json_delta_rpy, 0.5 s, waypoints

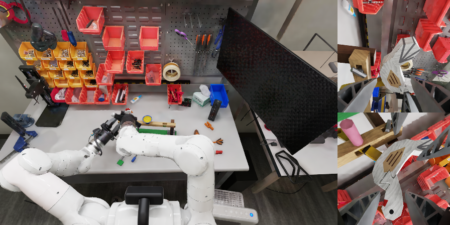R 532 148 266, 87 21 -44, 5 85 52, 35. L 509 206 212, 85 -52 7, 0 14 99, 46. Camera -81 -61 1046, 62 -2 -78, 0 -100 3

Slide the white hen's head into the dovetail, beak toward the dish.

{"right": {"position": {"x": -43.2, "y": -40.0, "z": 20.7}, "rotation": {"roll": -2.5, "pitch": -0.7, "yaw": 7.2}}, "left": {"position": {"x": 0.0, "y": 0.0, "z": 0.1}, "grip": 0.60}}
